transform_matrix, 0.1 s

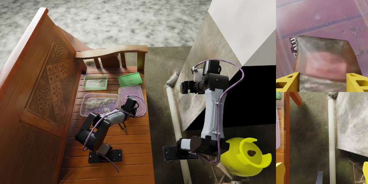R 271 -276 318, 47 1 -88, 0 -100 -1, 93. L 297 78 38, 55 -10 -83, -25 -97 -5, 47. Camera -155 45 971, 54 -3 -84, -5 -100 0
right matrix: 0.881 0.001 0.473 0.271 -0.004 -1.000 0.009 -0.276 0.473 -0.010 -0.881 0.318; gripper: 0.093
left matrix: 0.795 -0.251 0.552 0.297 -0.234 -0.967 -0.102 0.078 0.560 -0.048 -0.827 0.038; gripper: 0.047

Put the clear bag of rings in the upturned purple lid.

left matrix: 0.726 -0.325 0.607 0.347 -0.275 -0.945 -0.177 0.066 0.631 -0.038 -0.775 0.057; gripper: 0.043
